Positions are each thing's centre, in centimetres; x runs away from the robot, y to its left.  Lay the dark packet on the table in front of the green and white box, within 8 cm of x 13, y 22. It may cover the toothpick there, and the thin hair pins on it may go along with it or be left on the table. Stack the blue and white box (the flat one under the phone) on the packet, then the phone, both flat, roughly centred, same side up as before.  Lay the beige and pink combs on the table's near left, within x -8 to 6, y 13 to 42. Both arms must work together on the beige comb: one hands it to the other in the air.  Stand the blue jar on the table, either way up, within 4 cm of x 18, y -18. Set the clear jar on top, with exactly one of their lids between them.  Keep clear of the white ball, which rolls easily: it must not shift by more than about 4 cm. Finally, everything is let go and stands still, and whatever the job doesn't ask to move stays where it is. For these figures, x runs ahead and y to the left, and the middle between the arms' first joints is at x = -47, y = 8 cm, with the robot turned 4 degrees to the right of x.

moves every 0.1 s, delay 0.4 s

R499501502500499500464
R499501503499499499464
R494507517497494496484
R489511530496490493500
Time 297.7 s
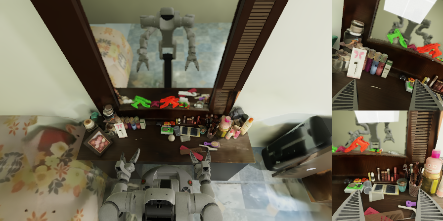C556 R559803365498531595600503501119e537765204 L435803368504535593594467509119e444764204

R483513546495485490500
R481517555493482488500
R482514560493482487500
R483513561494481487500
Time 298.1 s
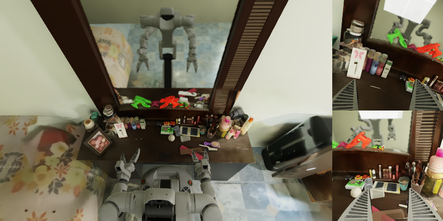C556 R558806369494535594600500506082e543774211 L435803368504535593594467509119e444764204

R483514555494479487500
R488516549494478485500
R495517536494475484500e569471569
R501517526495472483500
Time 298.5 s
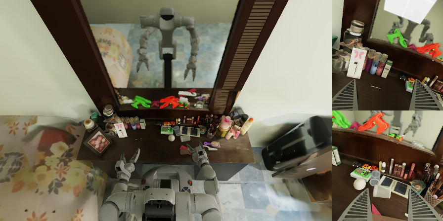C556 R551814386481546586596489527082e562798238 L435803368504535593594467509119e444764204

R504519520496470482500
R505519518496469482500
R508516520496470482500
R510511524498471483500
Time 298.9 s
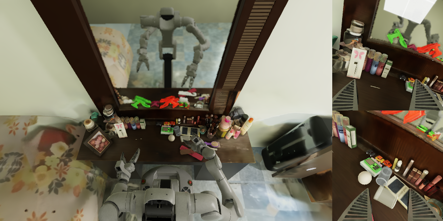C556 R543825404461562568574477564082e591795274 L435803368504535593594467509119e444764204

R508506527499471484500
R503507526498470485500
R499503525498475488500
R496501522499480491500e480483545
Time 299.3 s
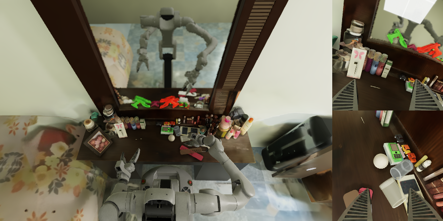C556 R542838407452579539531473591082e605780295 L435803368504535593594467509119e444764204

R496498513500489495500e493483527
R500490512502496498500
R500495506
hold
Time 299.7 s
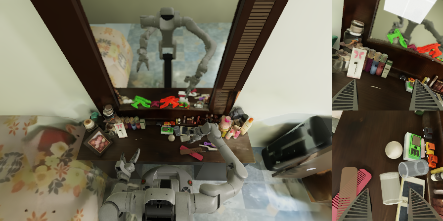C556 R544846413459590516488478597082e599775315 L435803368504535593594467509119e444764204

hold
hold
hold
R500501500
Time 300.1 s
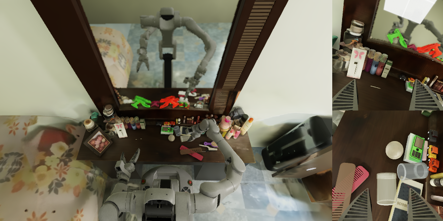C556 R543844416460591514481477595082e597771321 L435803368504535593594467509119e444764204

R500503500499500501500
R498511502497498504500
R496519503496497507500e491496513
R493524503496498506500e489497514
R495519510498499505500
R490517506499499504500
R490515503
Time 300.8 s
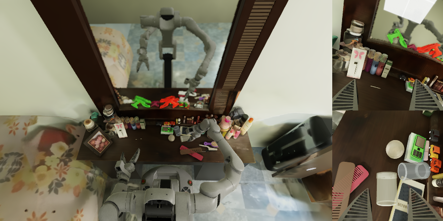C556 R543847417459590512480478596082e596771322 L435803368504535593594467509119e444764204

R493508501
R497505500e502495503
R499504500e504493502
R502496506
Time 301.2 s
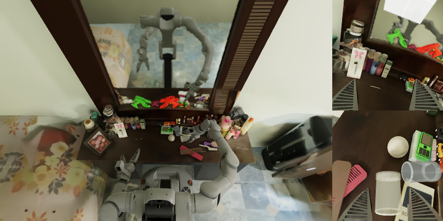C556 R541857418452587506479481596082e590772327 L435803368504535593594467509119e444764204

R500497503500501500463
R500499501500501500463
R499499500500500500482
R500500500500500500486
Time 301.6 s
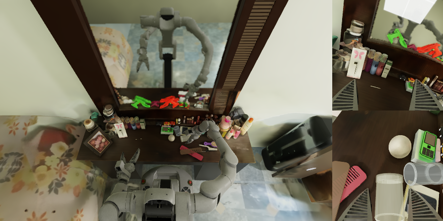C556 R539860417452587506478482596082e590771328 L435803368504535593594467509119e444764204

R500499500500500500486e505493502
R499498499500500500486e506492502
R500489498
R498482496502499499490
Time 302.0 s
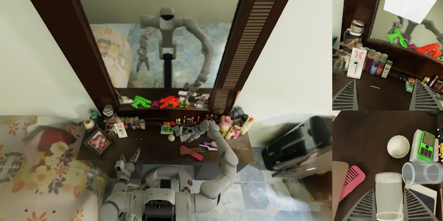C556 R539859418452588506478481596060e590771328 L435803368504535593594467509119e444764204

R491482487508494493490
R484483482513489489490
R477489473517484485490
R474495469520481481490
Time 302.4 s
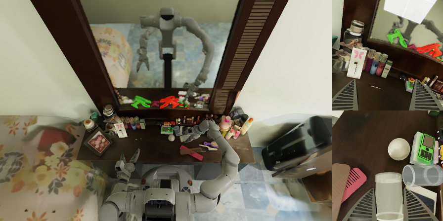C556 R538857416452588506478481596060e593768327 L435803368504535593594467509119e444764204

R469495468522480481490
R468494469522480482490
R470496473522480484490
R469496478522479486490e499506495
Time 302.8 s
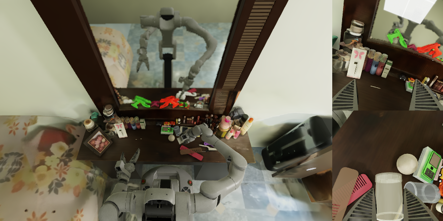C556 R531851409467593517456469584060e602765320 L435803368504535593594467509119e444764204

R473497482522478487490e500506493
R474492491523477488490
R476497489523477488490
R476501485522477488490
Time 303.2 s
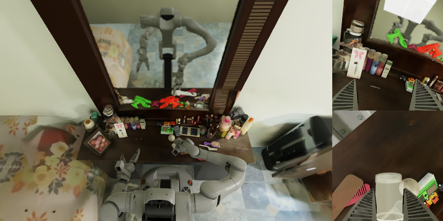C556 R519851398484590541425462554060e604767316 L435803368504535593594467509119e444764204

R477501485522477488490
R477502487522477487490
R479504487521478487490
R479504487521478488490e501510484
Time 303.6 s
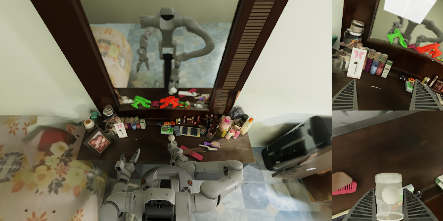C556 R510848394483574565406467513060e604771312 L435803368504535593594467509119e444764204

R486508489516484491490e500510485
R495515489509490493490
R496510492504495497490
R498506496
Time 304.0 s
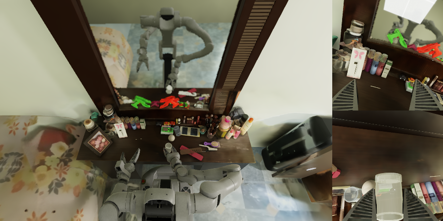C556 R500848390470554579405488472059e604774307 L435803368504535593594467509119e444764204

R498502497
R498499498
R498499498
R498499498
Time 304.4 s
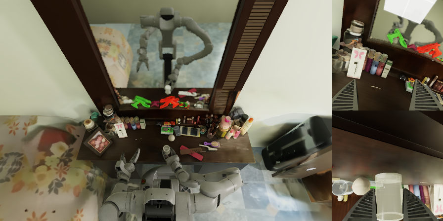C556 R498852388465547581408500460059e604776303 L435803368504535593594467509119e444764204

R498499498
R498499499
hold
hold
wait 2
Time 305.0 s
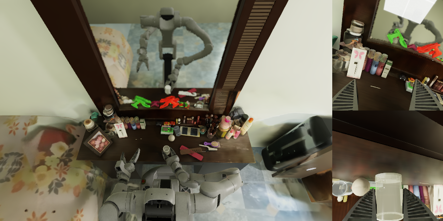C556 R498852387464546581408500460059e604777303 L435803368504535593594467509119e444764204

R500501500
R500502500
R500506500501499500490
R499509500
R500509500
R500505500
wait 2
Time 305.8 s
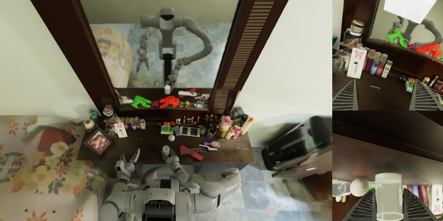C556 R497853387463546581409500459059e603777303 L435803368504535593594467509119e444764204

R500500501501500500523
R500500501501500500523
R501500501500501500516
hold
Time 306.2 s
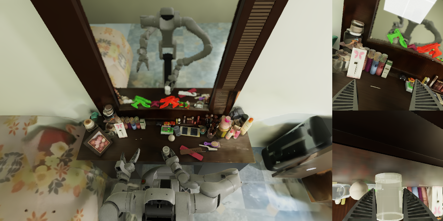C556 R497855387463546581409500459059e603778303 L435803368504535593594467509119e444764204

R501499501
R501498500
R503487498
R505478497499501500500
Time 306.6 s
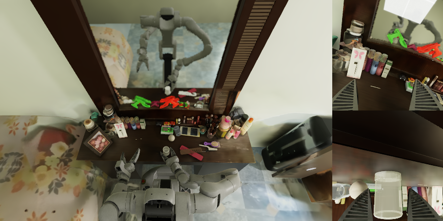C556 R497855387463545581409500459081e603778302 L435803368504535593594467509119e444764204

R510475504494506504526
R514476511490512507526e508491497
R517477523485518511513e502496503
R519489523479522514500
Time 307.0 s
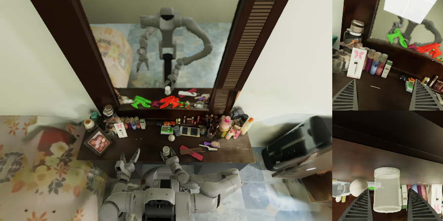C556 R497851386463545581409499459081e604777302 L435803368504535593594467509119e444764204

R519487527479523516500
R517483531480523516500
R519482533480524516500
R518481534480524516500
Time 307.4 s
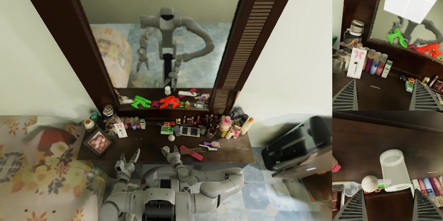C556 R502844390471554579404484476106e606774303 L435803368504535593594467509119e444764204

R521485533480525515500
R522487532480525515500
R526498528480525514500
R531506525480526513500
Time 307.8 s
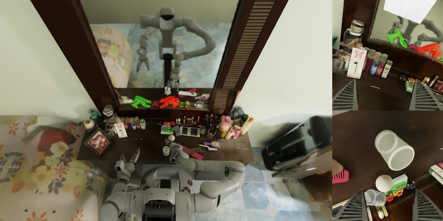C556 R511840402482576563412459524106e604770312 L435803368504535593594467509119e444764204

R535514520479527513500
R537518518479527512500
R538521516478526512500
R536522515478526513500e485493519
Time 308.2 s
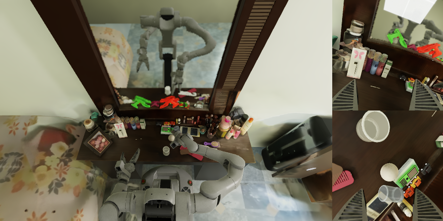C556 R519837412483587546435455562106e601767321 L435803368504535593594467509119e444764204

R534521515479525512500e481492521
R535516521481525511500
R523520514486518509500
R513523510491511506500
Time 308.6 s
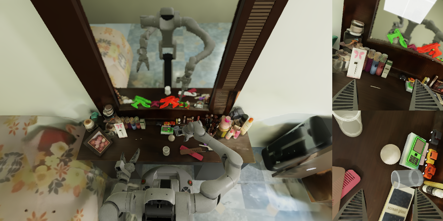C556 R535846419477595520479475594106e595766327 L435803368504535593594467509119e444764204

R503520504495505503500
R498515502
R496510501e498496503
R498508499e501495502
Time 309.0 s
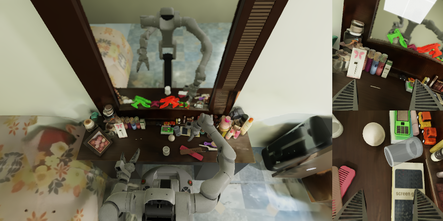C556 R548854424468595506509496600106e587765334 L435803368504535593594467509119e444764204

R500500500
R500500500
R500502498
hold
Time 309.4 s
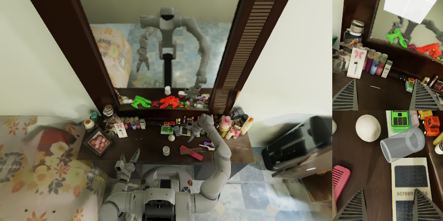C556 R548861424466594503514501599106e581767337 L435803368504535593594467509119e444764204

hold
hold
hold
hold
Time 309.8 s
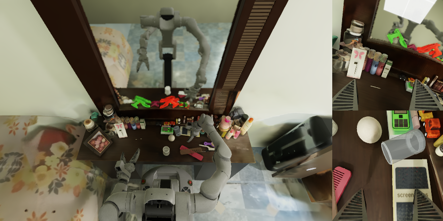C556 R548860424465594504513501599106e581767337 L435803368504535593594467509119e444764204

hold
R500501500
R500502500
R500502500
R499502500
R499502500
R499502500e502493503
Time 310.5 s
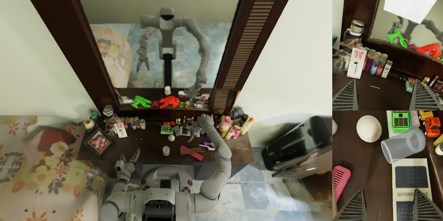C556 R548861424466594504514501599106e581767337 L435803368504535593594467509119e444764204

R499503500e502492504
R500500500
R500500500
R500500500
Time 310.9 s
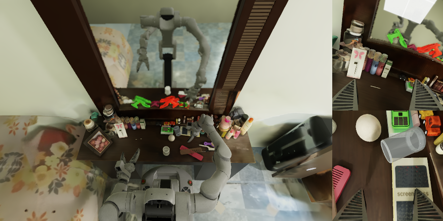C556 R548861424466594504514501599106e581767337 L435803368504535593594467509119e444764204

R500499499
R500498499
R500498499
hold
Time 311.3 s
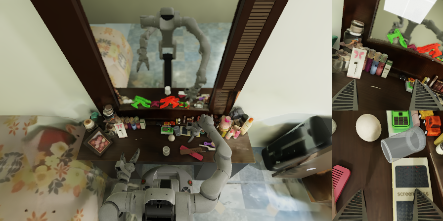C556 R548861424466594504514501599106e582765337 L435803368504535593594467509119e444764204

hold
hold
R499500499
R499501498
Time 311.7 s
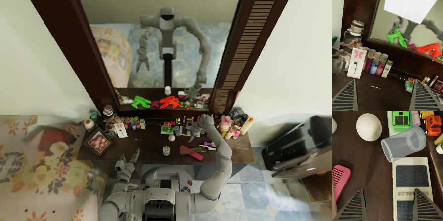C556 R549861424466594504514501599106e583765337 L435803368504535593594467509119e444764204

R500501494
R500501489
R501502484
R501502483e521495489
R501501484e519493491
R502499485
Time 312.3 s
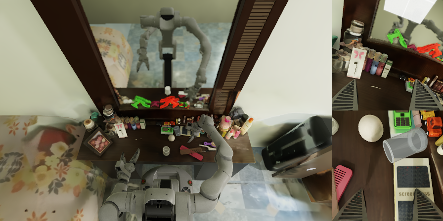C556 R548861422466594504513501599106e585765336 L435803368504535593594467509119e444764204

R502500491
R501501496
R501500498
R500498498
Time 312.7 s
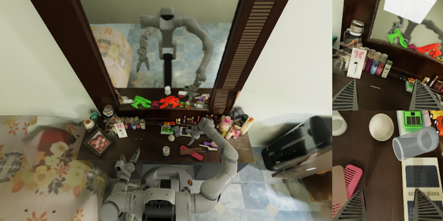C556 R548861416466594504513501599107e592764332 L435803368504535593594467509119e444764204

R500493501
R499488505500500501500
R498487518500500504512e493492511
R497488529501500506512e482494517
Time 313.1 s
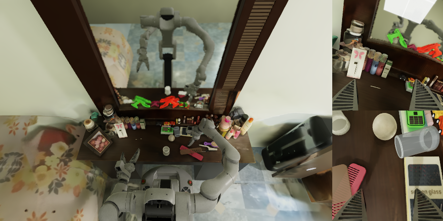C556 R548861415466594504514501599107e594763330 L435803368504535593594467509119e444764204

R496491532502500505507
R493496527501499505500
R493498517501499503500
R493498509
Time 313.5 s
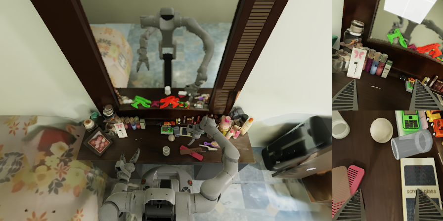C556 R549858418463593504514502599115e592762333 L435803368504535593594467509119e444764204

R496498504
R498498502
R498498501
R498498501
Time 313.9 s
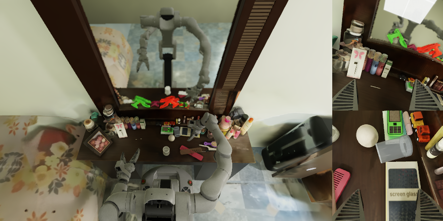C556 R549857427459591505514501599118e583762339 L435803368504535593594467509119e444764204

R499498501
R499498501
hold
hold
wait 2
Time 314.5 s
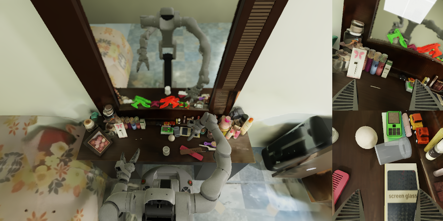C556 R548857428459591505514501599118e582762339 L435803368504535593594467509119e444764204

R500498500
R500497500
R501492500
R501488499500500499500
R504500496499500496479
R507515493498500493479
R505521494498501495492
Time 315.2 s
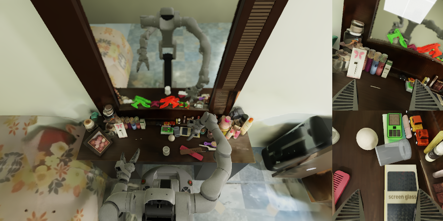C556 R547855428459591505513501599118e582761339 L435803368504535593594467509119e444764204

R502519498499501498500e493501503
R503517497e495500502
R499506503
R499504501
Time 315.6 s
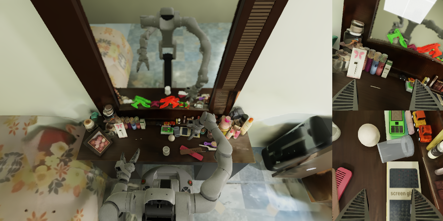C556 R548856426463593504513501599096e583760339 L435803368504535593594467509119e444764204

R500503499
R500503498
R500503499
R501503499
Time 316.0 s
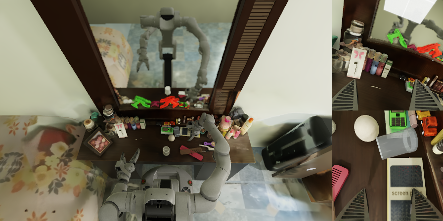C556 R549861426465594503513502599097e581761340 L435803368504535593594467509119e444764204

R500503498
R500502499
R501502499
R501502499
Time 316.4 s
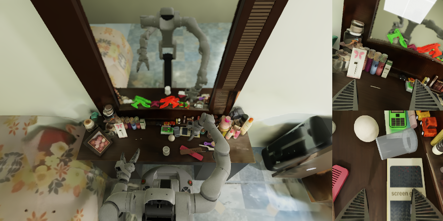C556 R549861426465594503513502599097e581761340 L435803368504535593594467509119e444764204

R501502499
R501502499
R501502498
R501503497
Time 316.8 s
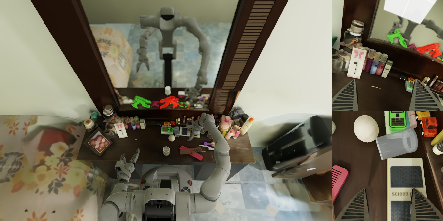C556 R549861426465593503513502599097e581761340 L435803368504535593594467509119e444764204

R501503491
R501502486
R502502482
R503502483
R503502488
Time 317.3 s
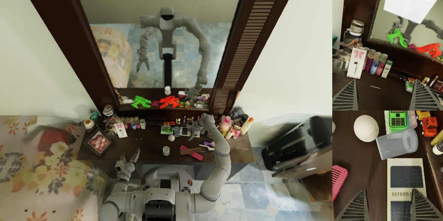C556 R549861426465593504513501599097e583761339 L435803368504535593594467509119e444764204

R502502493
R502500496e504494501
R501498496e504492501
R501490502500500500500
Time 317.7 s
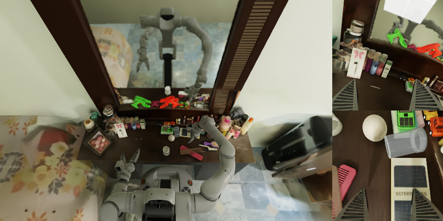C556 R548861421465593504513501599098e589760336 L435803368504535593594467509119e444764204

R500484509500500502500
R498485520501501505521
R494489529502501507521
R494495519501500504511
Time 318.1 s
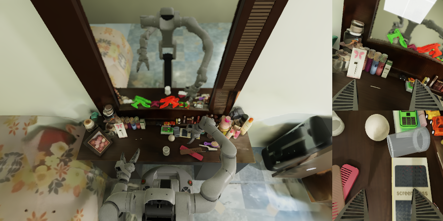C556 R548861419465593503513501599098e591759335 L435803368504535593594467509119e444764204

R493499507
R495499502
R497499501
R498498500
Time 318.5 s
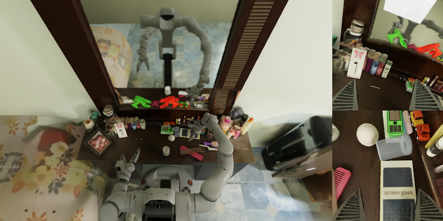C556 R550857426460591505515501599117e586759338 L435803368504535593594467509119e444764204

R498498500
R498498500
R498498501
hold
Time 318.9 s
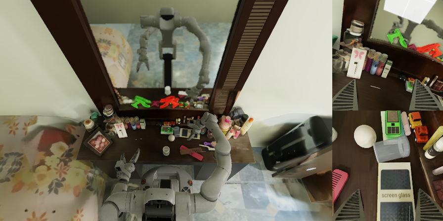C556 R548857428459591505515501599118e583759340 L435803368504535593594467509119e444764204

hold
hold
hold
R500502500
R500504500
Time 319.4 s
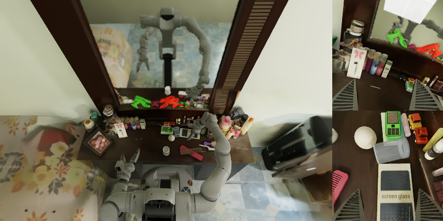C556 R548856428459591505514501599118e582759340 L435803368504535593594467509119e444764204

R499510502
R499516503
R498513501
R497507500e497501501
R498503501e501499500
R500497507e501499500
